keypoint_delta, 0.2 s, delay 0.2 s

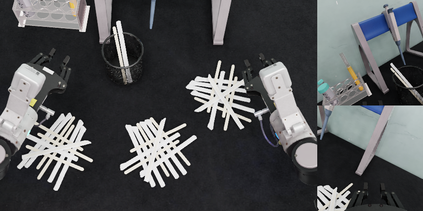R 220 748 411, -24 25 94, 88 -35 32, 24. L -191 733 407, 33 21 92, 87 32 -38, 23. Camera 855, 2 93 38, 100 -2 0

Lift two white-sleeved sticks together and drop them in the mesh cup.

R470481486507538484499545486 L531483449489538490496546488
